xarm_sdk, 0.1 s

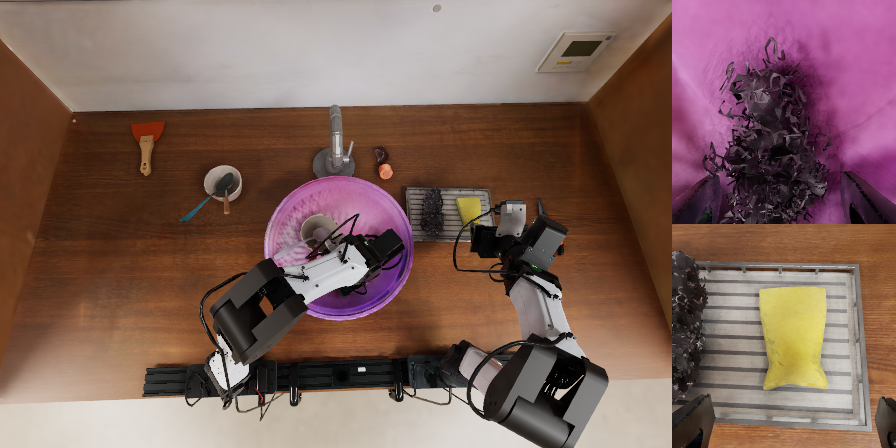R 318 -360 108, 72 0 -69, -1 -100 0, 73. L 224 -30 22, 9 5 -100, 51 -86 0, 57. Camera 28 25 915, 36 -2 -93, -3 -100 1
right.set_servo_cartesian([317.7, -360.3, 107.8, -179.6, -46.0, -0.9])
right.set_gripper_position(659)
left.set_servo_cartesian([223.7, -30.0, 21.8, 179.8, -5.7, 30.7])
left.set_gripper_position(513)

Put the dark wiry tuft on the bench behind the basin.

right.set_servo_cartesian([317.7, -360.4, 108.0, -179.6, -46.0, -0.9])
right.set_gripper_position(668)
left.set_servo_cartesian([223.8, -29.2, 21.0, 179.7, -5.7, 30.2])
left.set_gripper_position(462)
